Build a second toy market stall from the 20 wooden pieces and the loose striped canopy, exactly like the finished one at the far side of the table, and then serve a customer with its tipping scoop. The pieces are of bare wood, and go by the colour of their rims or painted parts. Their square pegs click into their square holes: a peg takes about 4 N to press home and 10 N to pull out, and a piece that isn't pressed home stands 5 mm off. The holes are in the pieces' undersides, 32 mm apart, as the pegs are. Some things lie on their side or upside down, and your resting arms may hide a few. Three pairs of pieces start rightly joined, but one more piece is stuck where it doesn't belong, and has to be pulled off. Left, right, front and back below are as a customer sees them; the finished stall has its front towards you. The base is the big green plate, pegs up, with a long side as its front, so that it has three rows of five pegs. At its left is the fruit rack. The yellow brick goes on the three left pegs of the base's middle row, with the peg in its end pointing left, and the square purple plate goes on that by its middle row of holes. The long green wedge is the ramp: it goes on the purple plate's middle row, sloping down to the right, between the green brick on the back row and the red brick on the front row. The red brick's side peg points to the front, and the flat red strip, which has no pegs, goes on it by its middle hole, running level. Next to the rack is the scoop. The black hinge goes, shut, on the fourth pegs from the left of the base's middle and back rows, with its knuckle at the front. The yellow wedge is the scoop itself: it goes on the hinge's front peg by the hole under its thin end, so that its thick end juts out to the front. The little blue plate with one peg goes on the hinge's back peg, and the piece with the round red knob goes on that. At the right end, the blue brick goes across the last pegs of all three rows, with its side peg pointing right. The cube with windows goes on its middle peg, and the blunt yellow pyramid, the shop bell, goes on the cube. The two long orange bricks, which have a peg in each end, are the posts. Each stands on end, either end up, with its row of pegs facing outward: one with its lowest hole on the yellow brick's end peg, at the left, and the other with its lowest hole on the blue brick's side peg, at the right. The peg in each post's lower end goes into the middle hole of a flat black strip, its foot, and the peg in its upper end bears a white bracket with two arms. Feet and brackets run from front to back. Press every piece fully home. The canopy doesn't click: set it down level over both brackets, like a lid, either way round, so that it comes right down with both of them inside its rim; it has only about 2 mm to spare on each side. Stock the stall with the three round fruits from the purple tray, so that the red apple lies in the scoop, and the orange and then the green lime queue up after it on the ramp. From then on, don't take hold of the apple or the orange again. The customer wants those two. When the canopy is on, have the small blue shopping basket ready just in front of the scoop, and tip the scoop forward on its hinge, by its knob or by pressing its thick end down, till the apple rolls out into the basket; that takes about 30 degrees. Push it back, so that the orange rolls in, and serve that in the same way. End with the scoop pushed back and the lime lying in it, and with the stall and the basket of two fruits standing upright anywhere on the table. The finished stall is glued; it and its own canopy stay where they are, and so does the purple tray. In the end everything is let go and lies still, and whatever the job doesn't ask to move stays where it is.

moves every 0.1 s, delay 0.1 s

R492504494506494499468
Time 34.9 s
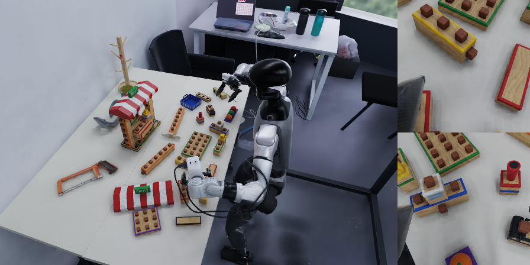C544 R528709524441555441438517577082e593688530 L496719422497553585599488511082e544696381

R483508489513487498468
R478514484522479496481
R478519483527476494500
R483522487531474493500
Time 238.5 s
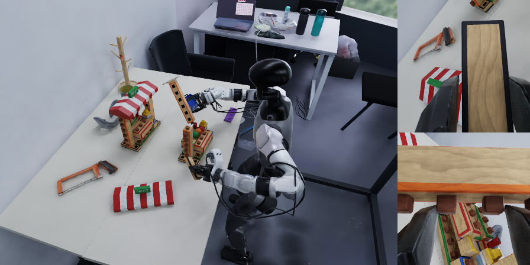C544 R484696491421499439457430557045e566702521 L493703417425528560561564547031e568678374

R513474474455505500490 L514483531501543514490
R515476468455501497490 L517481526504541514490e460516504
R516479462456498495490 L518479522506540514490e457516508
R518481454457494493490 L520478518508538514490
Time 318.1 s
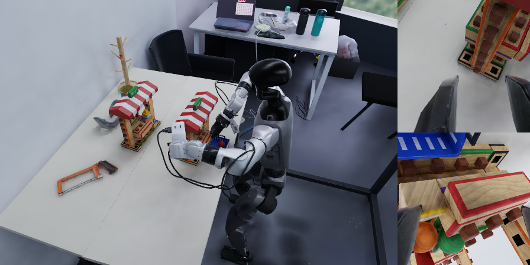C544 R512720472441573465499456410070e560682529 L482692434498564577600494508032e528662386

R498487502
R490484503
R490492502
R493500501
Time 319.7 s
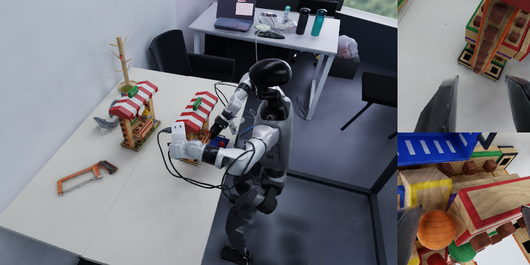C544 R511723473441573466498457410070e560683529 L482692434498564577600494508032e528662386

R505503497
R505502497e503506500
R505502497e503506500
R504501497
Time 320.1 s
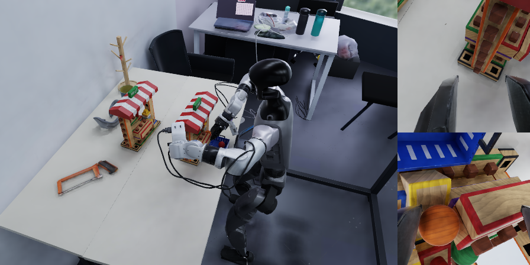C544 R511724473441573466498457410070e561684529 L482692434498564577600494508032e528662386

R502500497
R502500497
R505499501
R508497504
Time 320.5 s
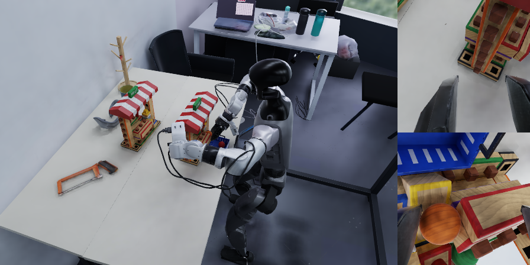C544 R512724472442574466499457410070e561685529 L482692434498564577600494508032e528662386

R506497504
R503498502
hold
hold
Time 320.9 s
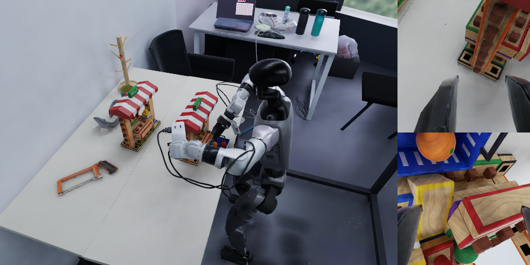C544 R514723473442573465500457410070e563684530 L482692434498564577600494508032e528662386

hold
hold
hold
hold
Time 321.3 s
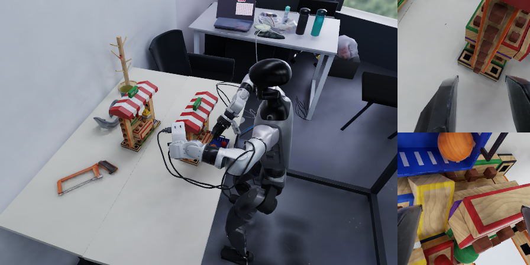C544 R514723473442573465500457410070e563684530 L482692434498564577600494508032e528662386

hold
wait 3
R502502497
R504504495
R507509494
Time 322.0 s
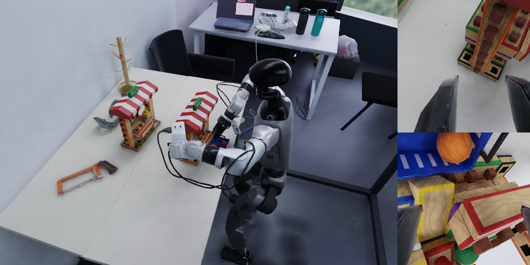C544 R514724473442574465499456410070e563684530 L482692434498564577600494508032e528662386

R509512494
R506512494
R502510494
R496506497
